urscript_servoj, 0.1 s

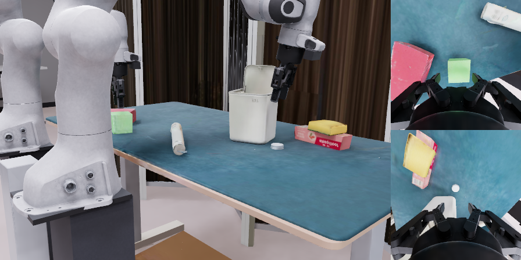R joints -5 22 0 -107 13 123 12, 610 -263 164, -8 19 -98, -94 -35 0, 65. L joints 5 -15 -6 -169 -6 154 -22, 329 251 99, 0 -2 -100, -31 -95 2, 85. Camera -300 -1021 324, 60 77 -22, 79 -61 0
servoj([-0.0810, 0.3855, -0.0058, -1.8656, 0.2240, 2.1424, 0.2108]) # right
rq_move(60) # right
servoj([0.0929, -0.2580, -0.1036, -2.9451, -0.1074, 2.6865, -0.3798]) # left
rq_move(1) # left

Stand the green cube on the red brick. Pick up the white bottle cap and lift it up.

servoj([-0.0803, 0.4552, -0.0010, -1.8839, 0.2468, 2.2396, 0.2102]) # right
rq_move(61) # right
servoj([0.0981, -0.2377, -0.1295, -2.9479, -0.0877, 2.7074, -0.4274]) # left
rq_move(0) # left
